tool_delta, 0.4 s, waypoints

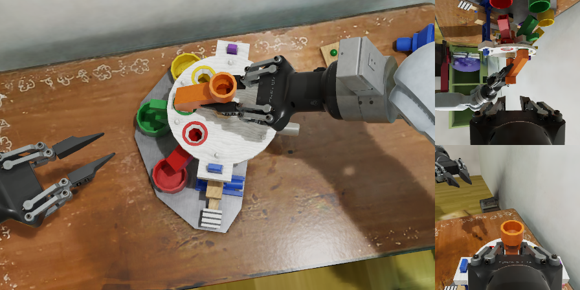R -25 675 225, -86 50 13, 15 0 99, 25. L -151 599 138, 85 14 50, -51 0 86, 27. Camera 864, -2 97 23, 100 2 0

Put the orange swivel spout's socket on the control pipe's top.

R500501500500501499523 L501500500500500500501
